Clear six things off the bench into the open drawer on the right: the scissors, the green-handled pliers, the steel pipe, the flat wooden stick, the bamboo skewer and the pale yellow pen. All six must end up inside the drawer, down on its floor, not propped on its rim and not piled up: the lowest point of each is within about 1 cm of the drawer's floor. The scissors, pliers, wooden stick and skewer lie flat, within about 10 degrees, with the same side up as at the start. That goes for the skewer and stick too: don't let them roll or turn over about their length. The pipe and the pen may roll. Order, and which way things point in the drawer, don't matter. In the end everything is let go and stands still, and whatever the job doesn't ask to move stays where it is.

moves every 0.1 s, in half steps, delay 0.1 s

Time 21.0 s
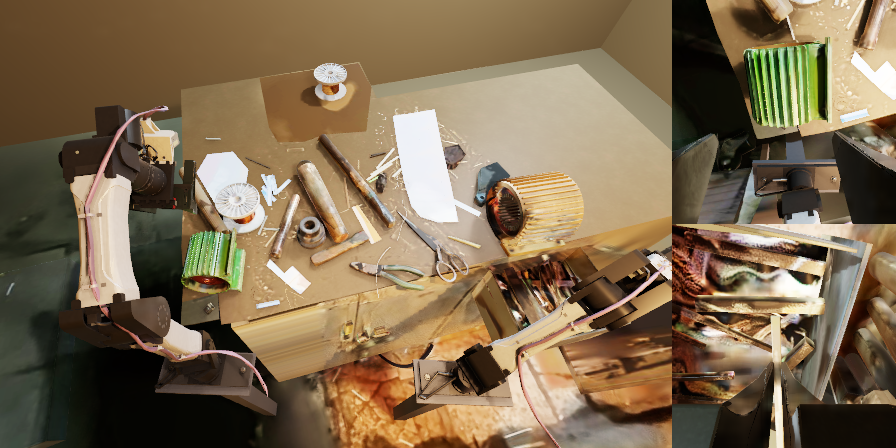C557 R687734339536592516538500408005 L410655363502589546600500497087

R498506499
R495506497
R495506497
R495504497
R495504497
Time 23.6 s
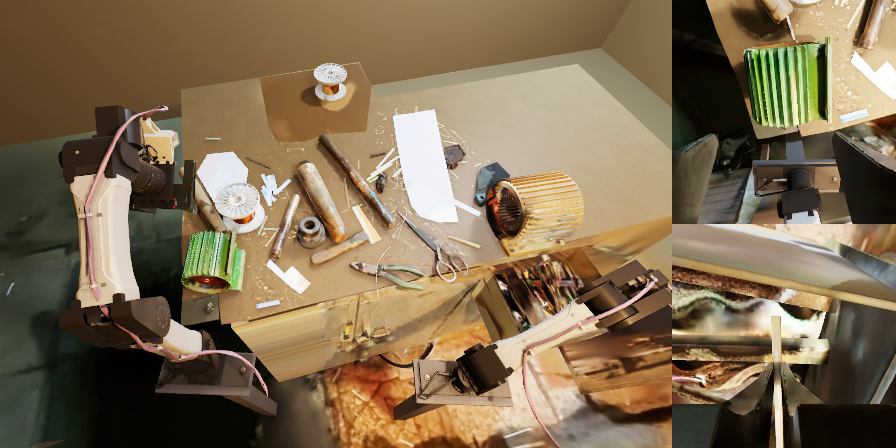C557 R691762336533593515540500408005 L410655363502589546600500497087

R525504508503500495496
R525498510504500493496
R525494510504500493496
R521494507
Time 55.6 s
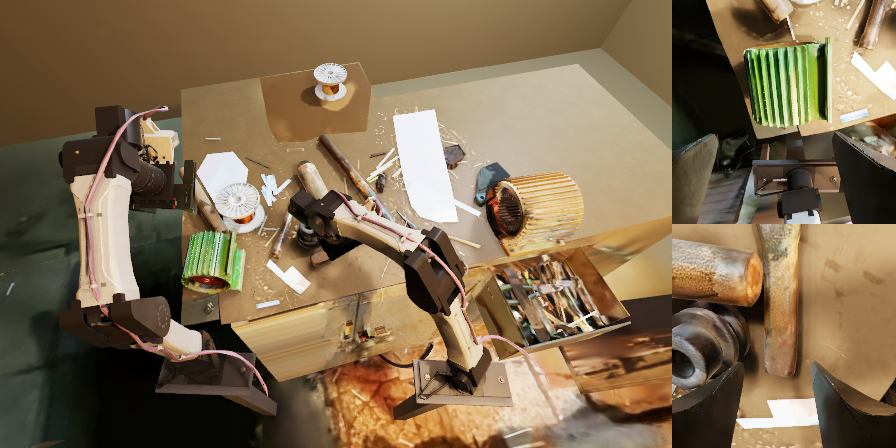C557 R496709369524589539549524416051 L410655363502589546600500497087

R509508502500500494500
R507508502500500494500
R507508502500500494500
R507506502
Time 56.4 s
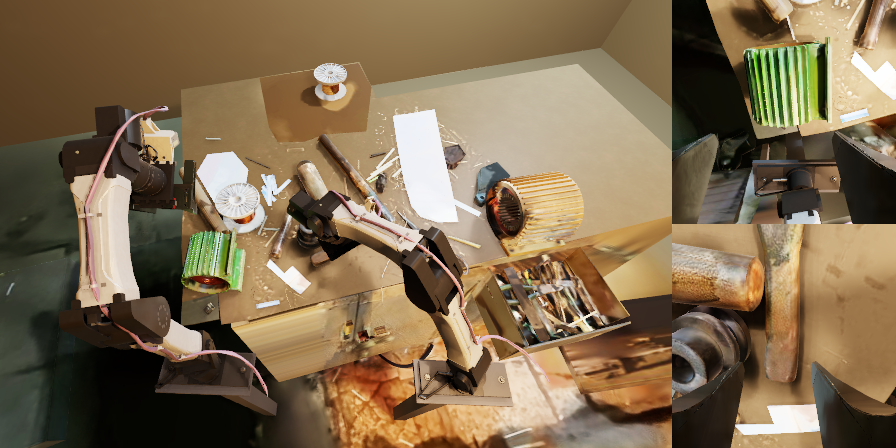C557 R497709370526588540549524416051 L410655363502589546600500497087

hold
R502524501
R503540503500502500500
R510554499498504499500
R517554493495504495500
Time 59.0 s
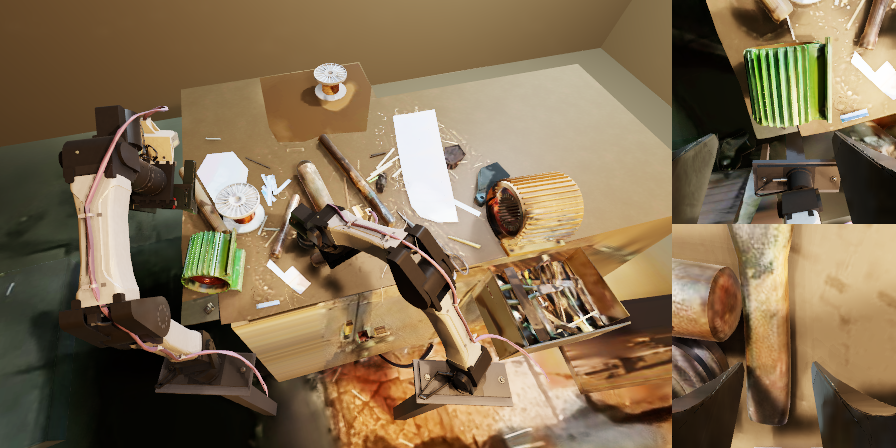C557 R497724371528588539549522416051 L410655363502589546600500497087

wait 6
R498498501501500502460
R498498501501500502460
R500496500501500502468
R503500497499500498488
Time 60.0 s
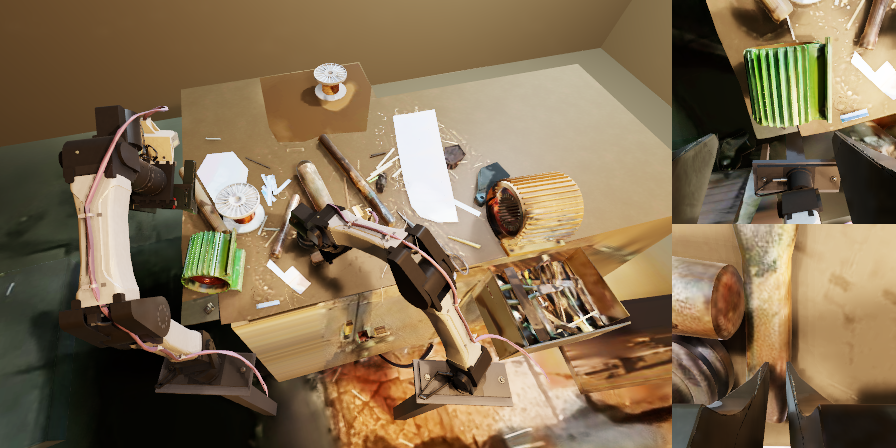C557 R496723371527588539548523415008 L410655363502589546600500497087

R501502498
hold
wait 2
R501486498
R503470495
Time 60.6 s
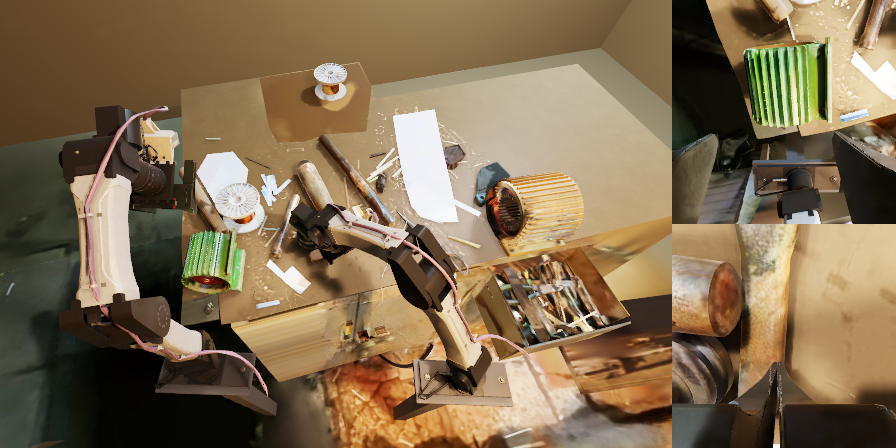C557 R496723371527588539548523415000 L410655363502589546600500497087

R502440493
R498412494505500505500
R490390501509500510500
R486376504512500515500
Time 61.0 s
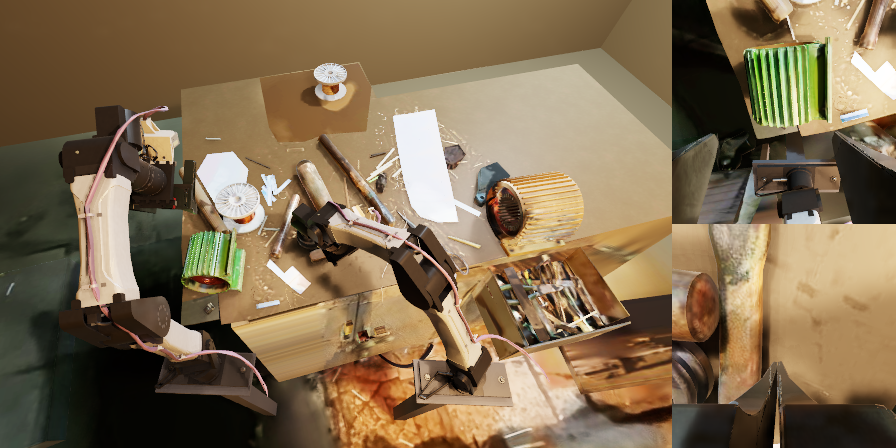C557 R501720367532588534549515414000 L410655363502589546600500497087

R482402509514500515500
R482434509512500513500
R485460506509500510500
R486466504506500507500
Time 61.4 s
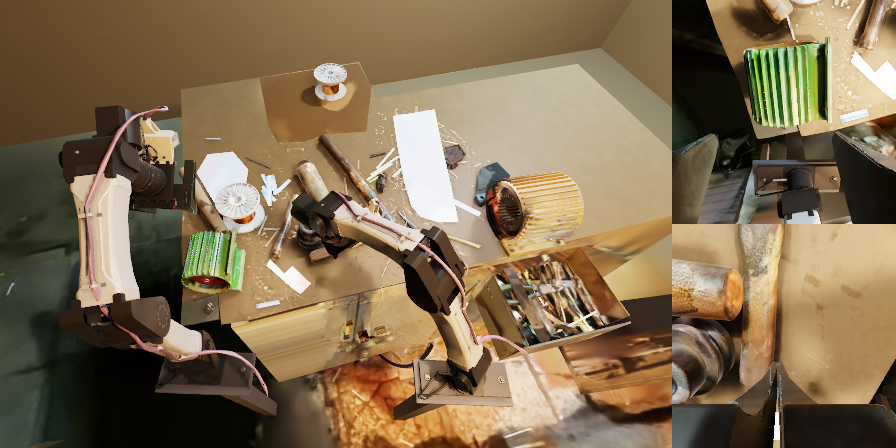C557 R500710368529588537549519415000 L410655363502589546600500497087

R486466504506500507500
R485466506508500508500
R486474504506500509500
R490480501505500505500
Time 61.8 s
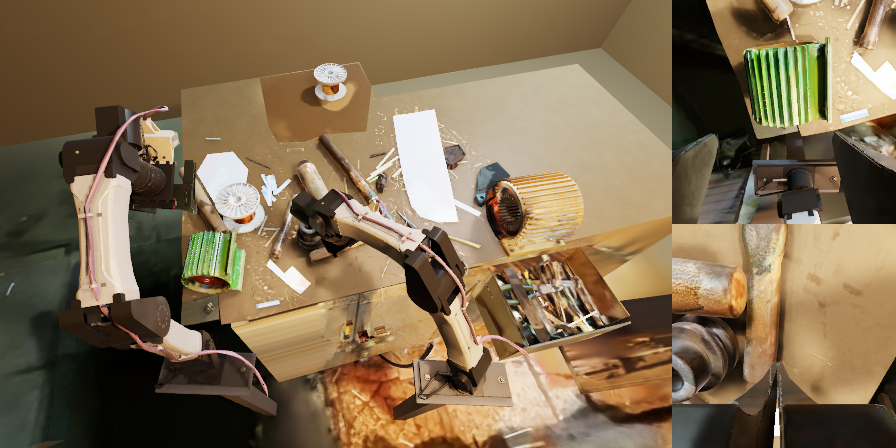C557 R500708368529588537548520415000 L410655363502589546600500497087

R494484500
R496492501
hold
hold
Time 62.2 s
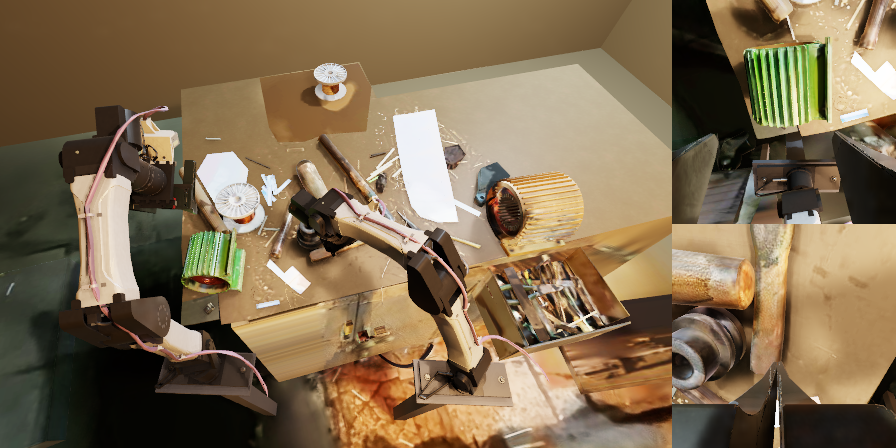C557 R498706368527588539548523415000 L410655363502589546600500497087

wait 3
R518506514495500503540
R532510527488500508540
R552520538476500513538
R567532540469500515513
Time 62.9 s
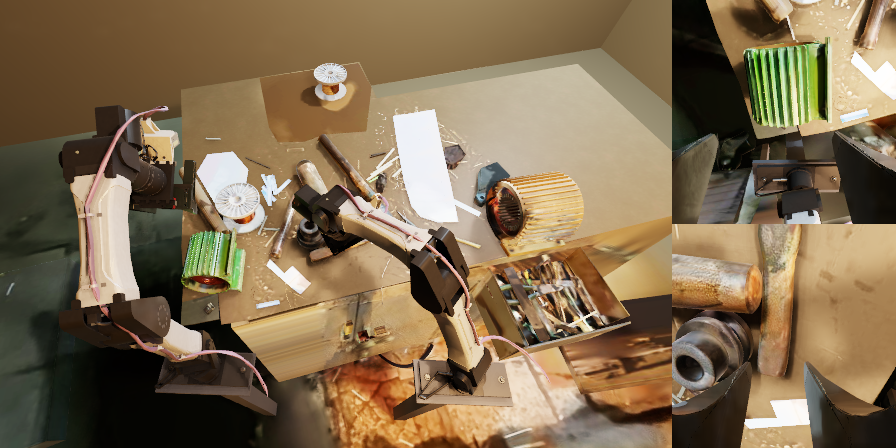C557 R501705371525589538546524414042 L410655363502589546600500496087

R550534524470496512507
R539536512472494512500
R529538507472492512500
R524538506475492513500
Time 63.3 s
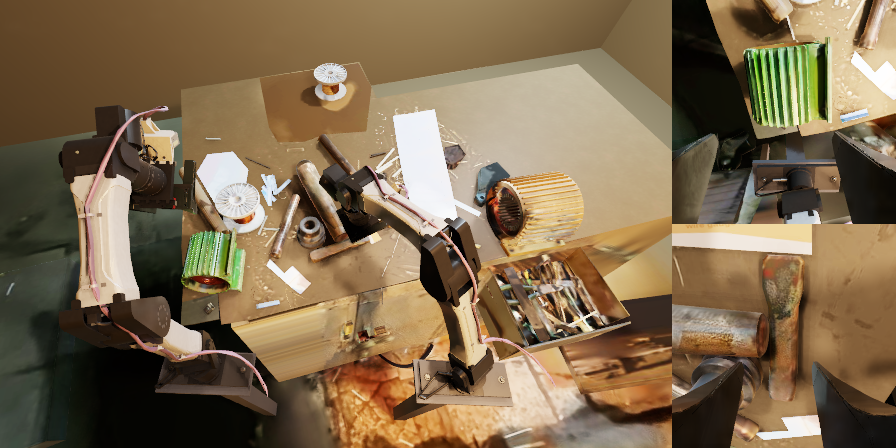C557 R510706378520594529542518411052 L410655363502589546600500496087

R525538510476496511500
R516538506479496508500
R511540503481494507500
R509542504481494505500
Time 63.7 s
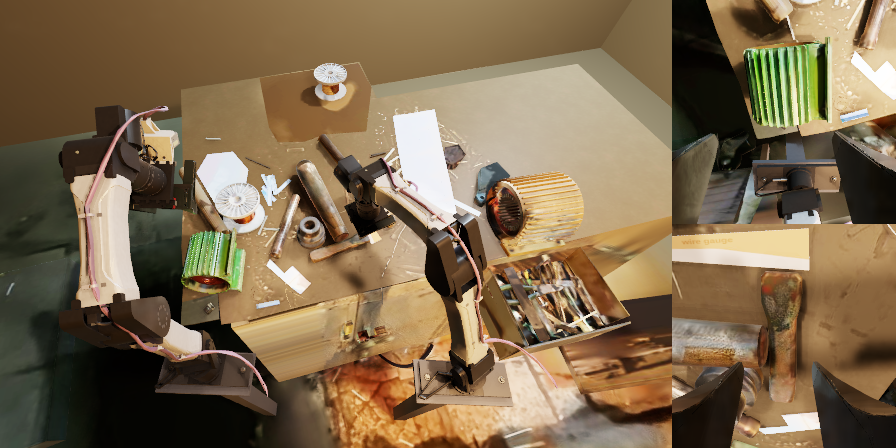C557 R514706381514596523541516410052 L410655363502589546600500496087

R512544505481496505500
R510544506483498505500
R512542505483498505500
R509540504483498505500
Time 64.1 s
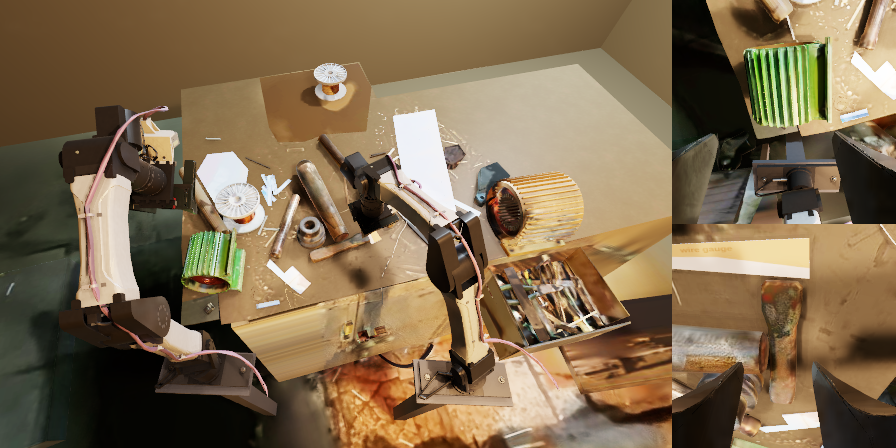C557 R516707382512597520541514410052 L410655363502589546600500496087

R506538500485498504500
R501538498486496502500
R498538494486496502500
R499538496487496499500
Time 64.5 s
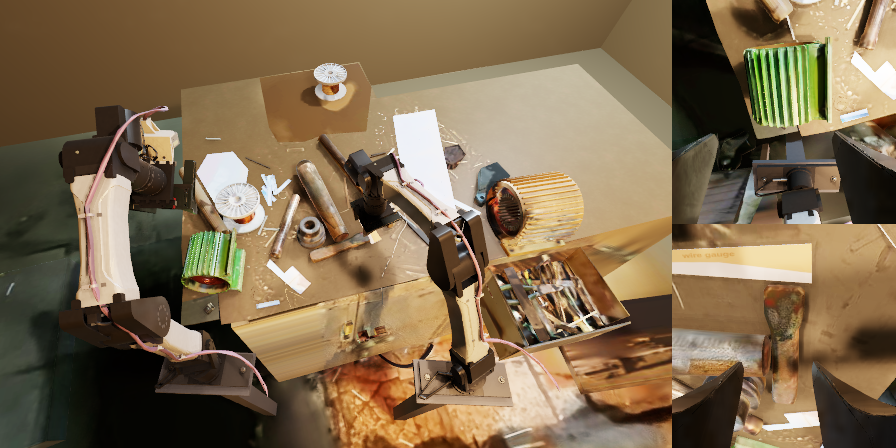C557 R517707384510598519541513410052 L410655363502589546600500496087

R499538496487498499500
R501532496490498501500
R501516498494500502500
R502504499
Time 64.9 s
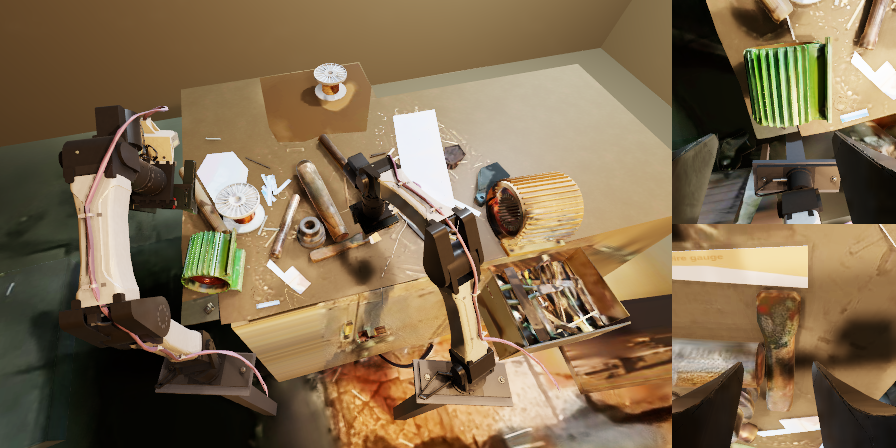C557 R517712383510598515542509410052 L410655363502589546600500496087

hold
hold
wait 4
R502522501
R503540503
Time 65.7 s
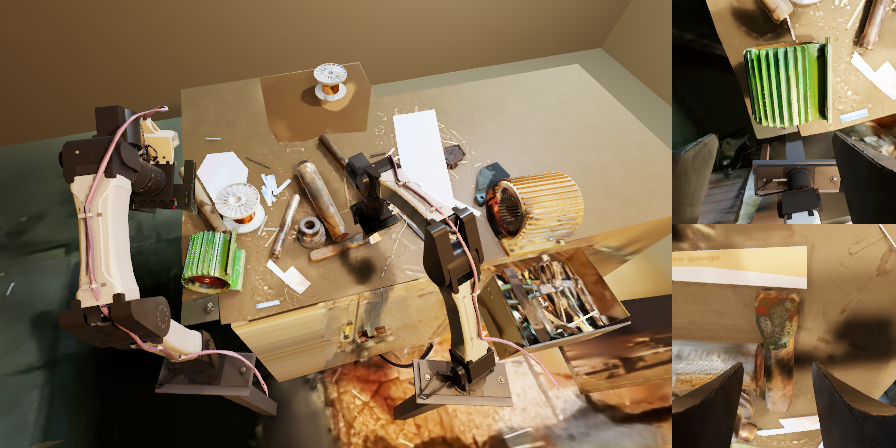C557 R517712383509599514542509409052 L410655363502589546600500496087

R506554500
R512550491493500496500
R509544489493500496500
R508538492
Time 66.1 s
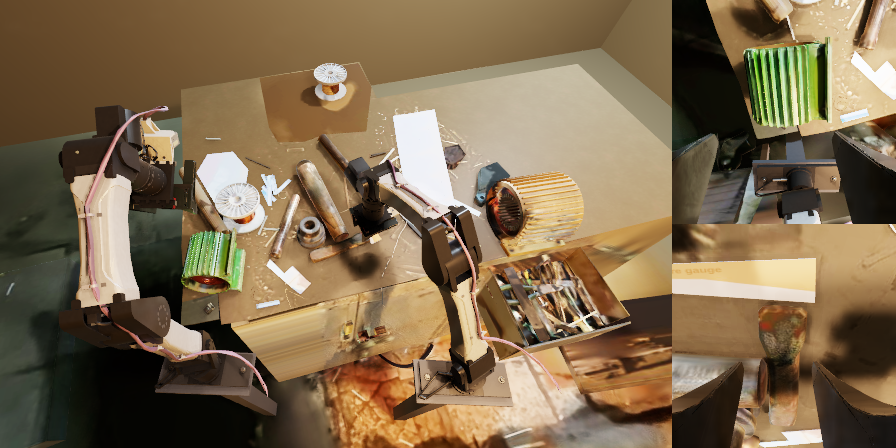C557 R517718385509599514541509409052 L410655363502589546600500496087

R506536492
R508536490
R508534490
R507534488
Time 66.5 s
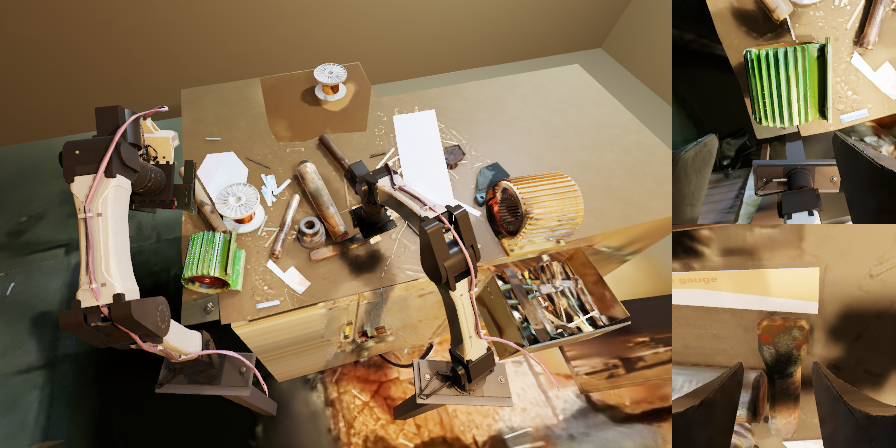C557 R517721385509599514541509409052 L410655363502589546600500496087

R508532490
R507530488
R507524488
R507520488
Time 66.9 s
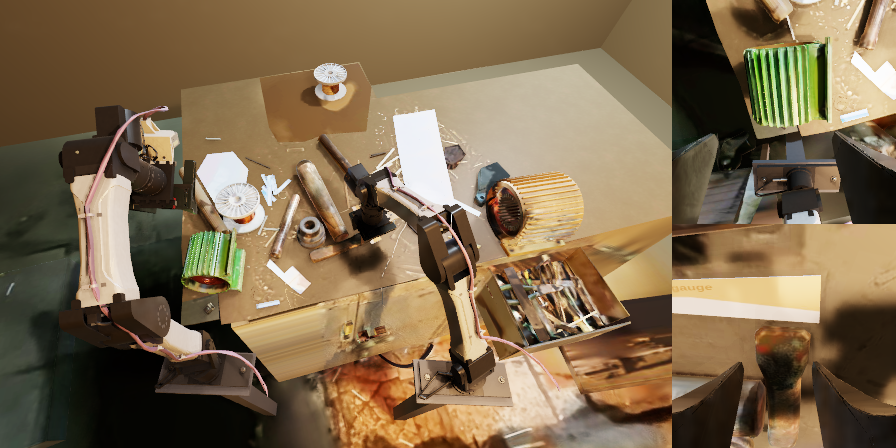C557 R517724385509599514541509409052 L410655363502589546600500496087

R506516490
R506516490
R506516490
R506514490
R506512490
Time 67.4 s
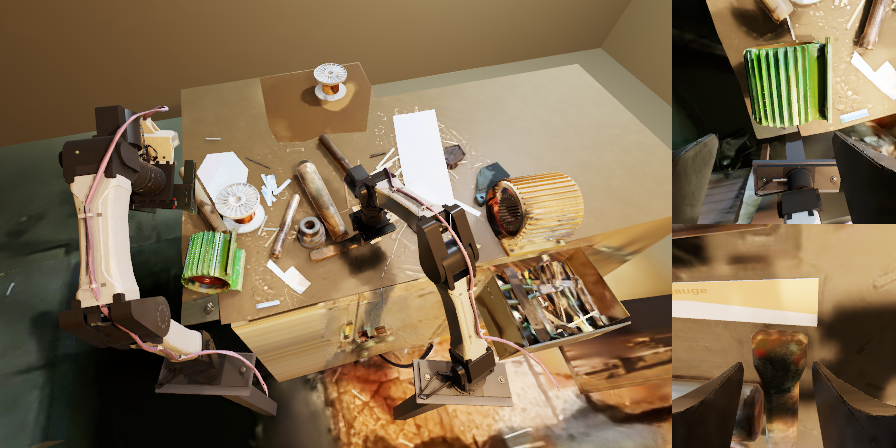C557 R517725385510599514541508409052 L410655363502589546600500496087

R503506495
hold
hold
hold
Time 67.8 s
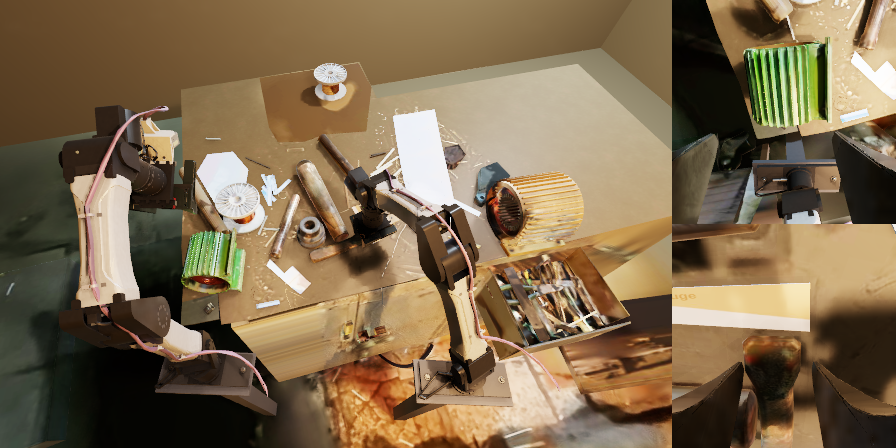C557 R517726384510599512541507409052 L410655363502589546600500496087

R505500488500504500496
R508500477500508500500
R512496468502512499500
R511488464502516501500
R502488460501518498500
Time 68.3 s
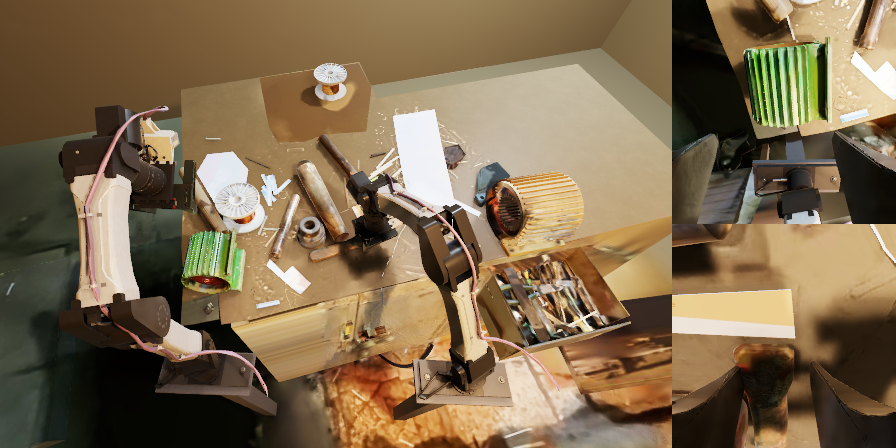C557 R519728381510599512539507408048 L410655363502589546600500496087

R490488463503518497500
R473486470505516495500
R465486472504512493500
R464486481505512495500
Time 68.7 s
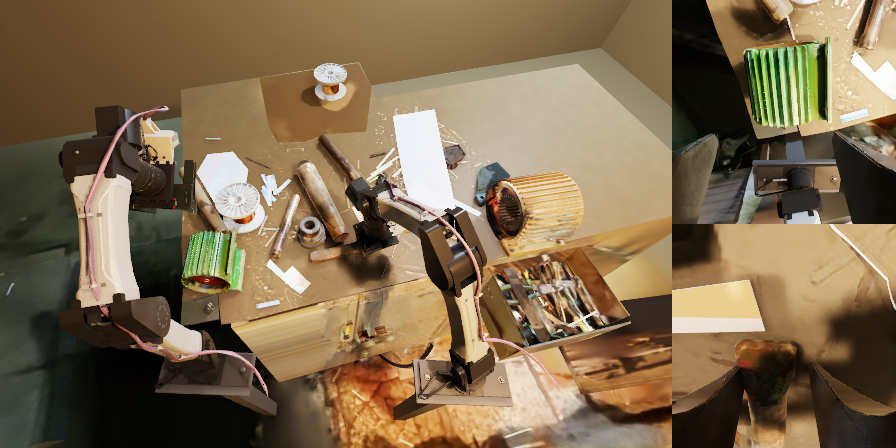C557 R518728376513599511532507405048 L410655363502589546600500496087

R476486494507510496500
R480486503507510496500
R481484505507508496500
R474484503507506496500
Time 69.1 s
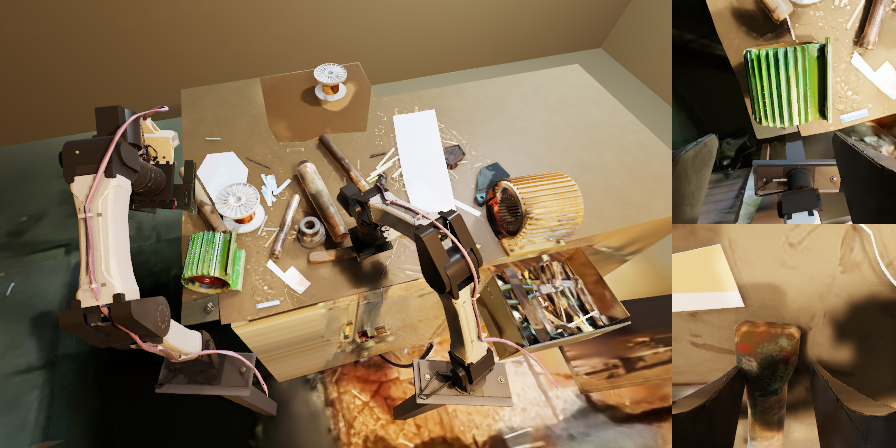C557 R515728373515598510529505404048 L410655363502589546600500496087

R470484504509506495500
R471484506509506495500
R475486507508506498500
R482486511508506498500
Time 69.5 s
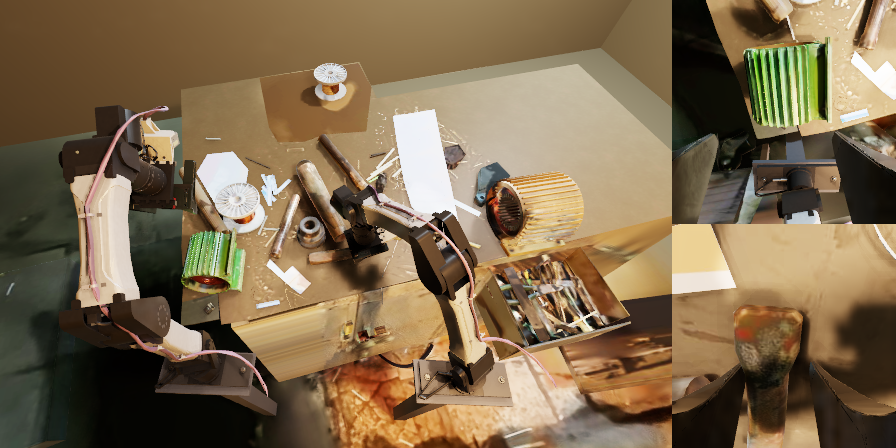C557 R512728372517598510527505404048 L410655363502589546600500496087

R487484512508504500500
R487484512508502500500
R489484511508502500500
R488484509508502500500
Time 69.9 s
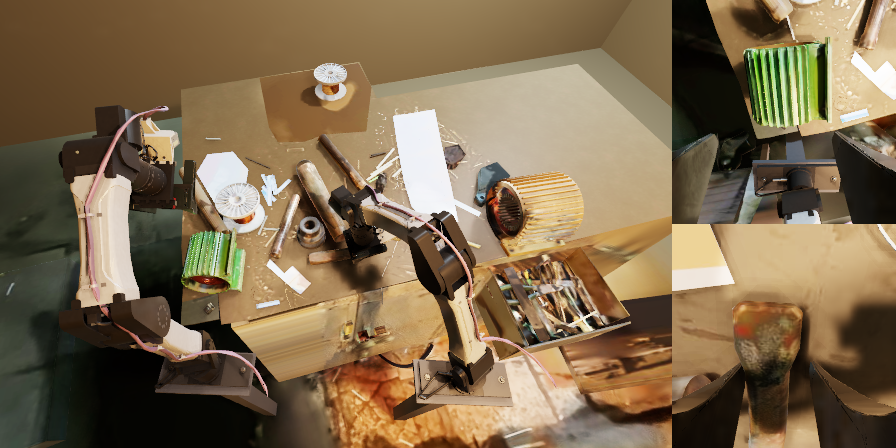C557 R512728372518598510526505403048 L410655363502589546600500496087

R490486509506500500500
R493490506
R497492505
hold
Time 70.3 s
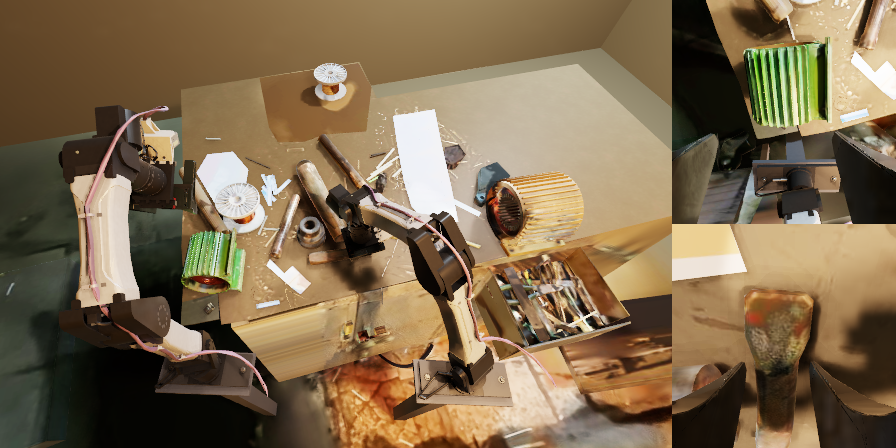C557 R511726373518598513525508404048 L410655363502589546600500496087

hold
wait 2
R489498497500502500493
R478498494500504500493
R478500496500504500460
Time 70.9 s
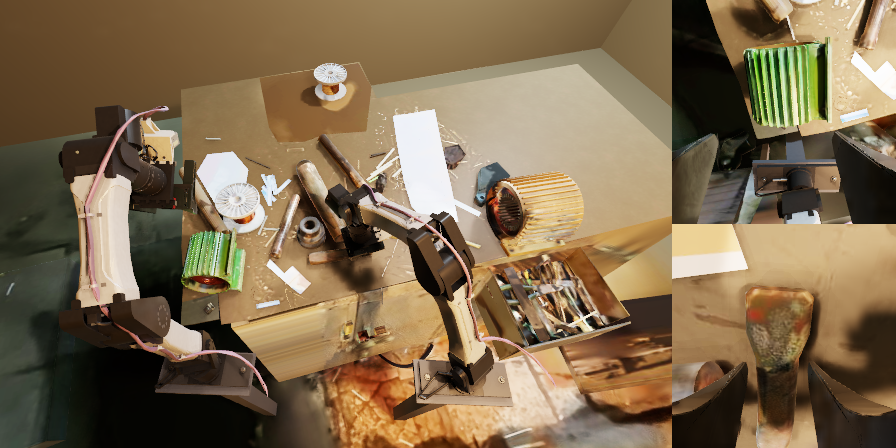C557 R510725373518597513525508404043 L410655363502589546600500496087

R489508497500504500460
R501514498498504499469
R504512499498502499469
R504512499498502499469
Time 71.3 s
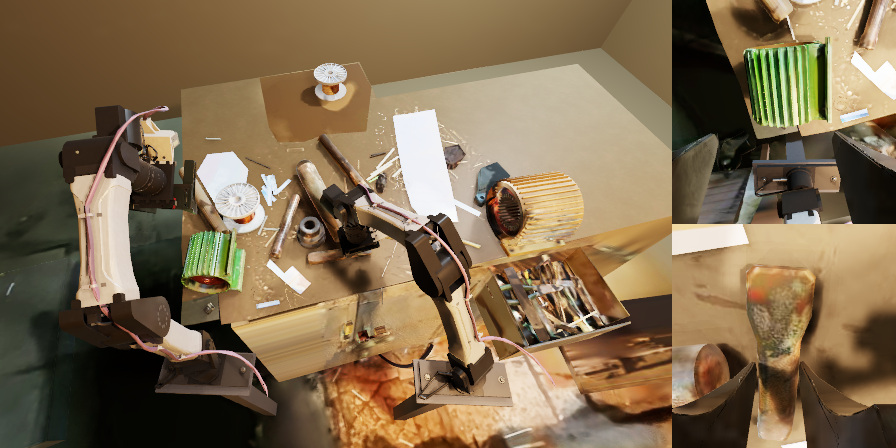C557 R507724373518597514524509403032 L410655363502589546600500496087

R503496497
R503480497498498499490
R503452495
R498428501501494502490
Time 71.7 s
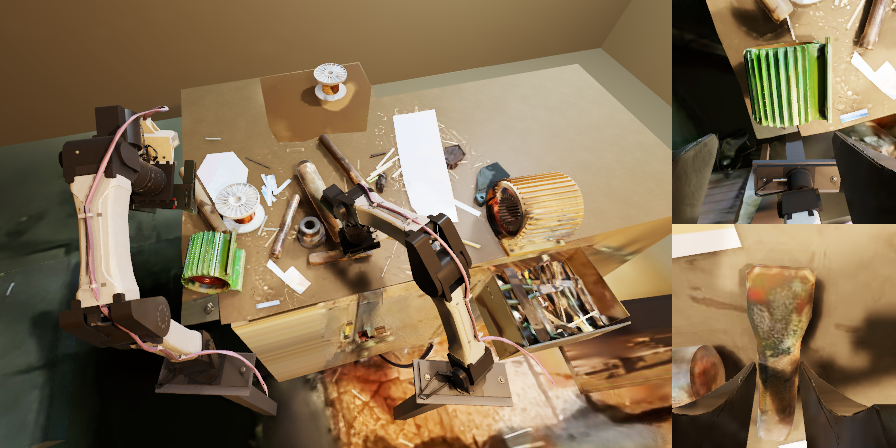C557 R508723371519597512524507403032 L410655363502589546600500496087

R497414503503492503490
R493406504506490507490
R495428503508490506490
R493448506508492506490
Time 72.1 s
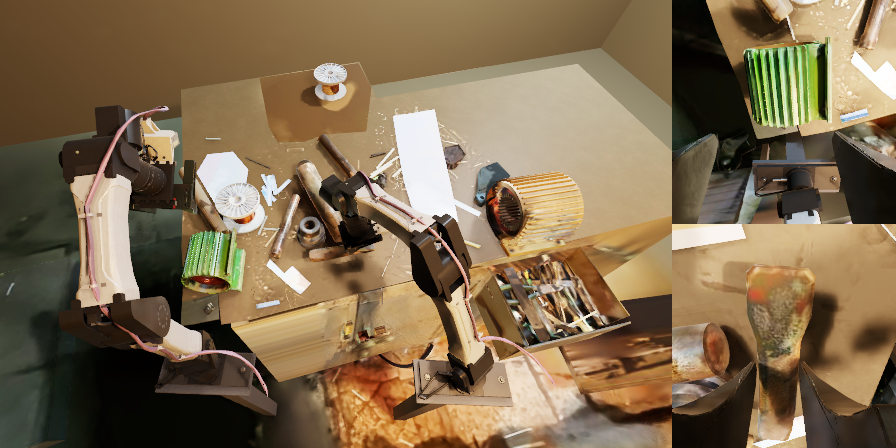C557 R509714371521597510525504403032 L410655363502589546600500496087

R497460503506494507490
R497464503508494506490
R496468501506496507490
R498468501506496507490
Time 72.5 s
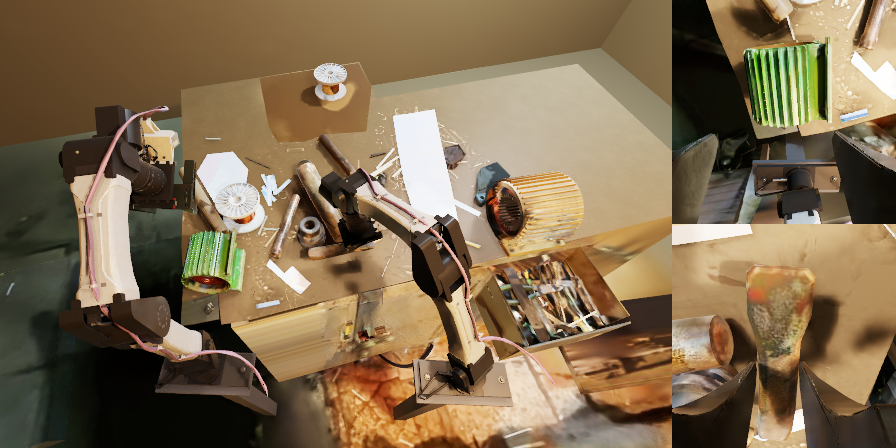C557 R508712371520597510527505404032 L410655363502589546600500496087

R498470501505496505490
R498478501
R500492500
hold
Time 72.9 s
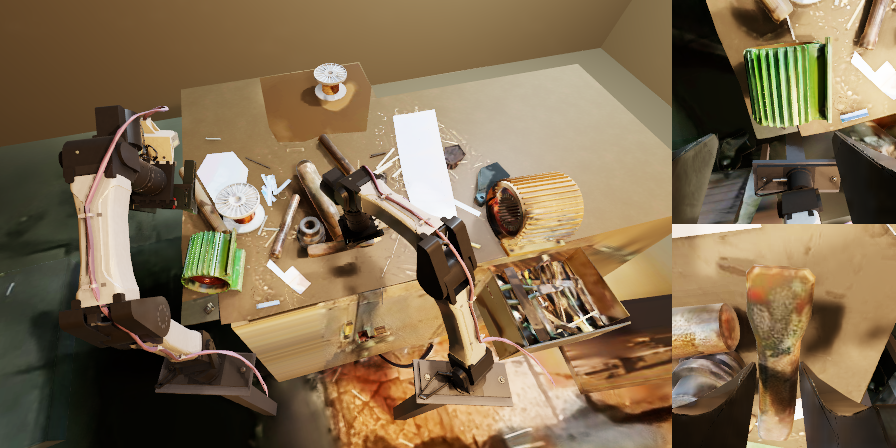C557 R508708371518597513528508404032 L410655363502589546600500496087

hold
hold
R528502488
R555502475498500499490
R551502476
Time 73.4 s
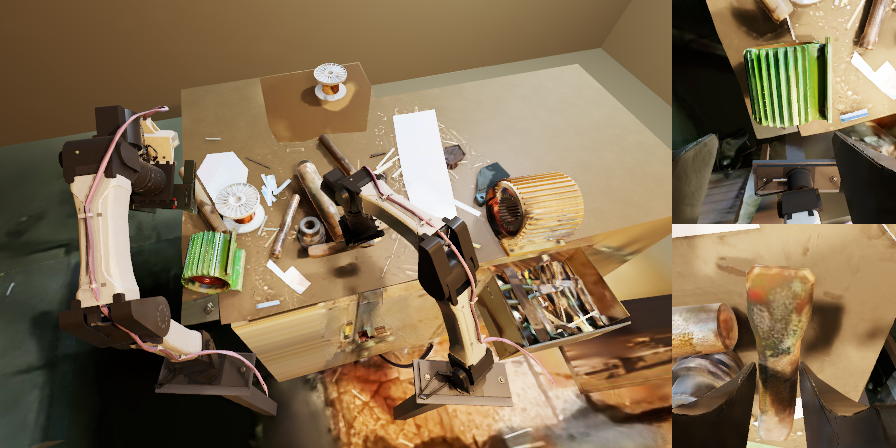C557 R509708370518597514529508405032 L410655363502589546600500496087

R563506479495502497490
R574514476493502498490
R590518465490502494490
R591514467491500496490
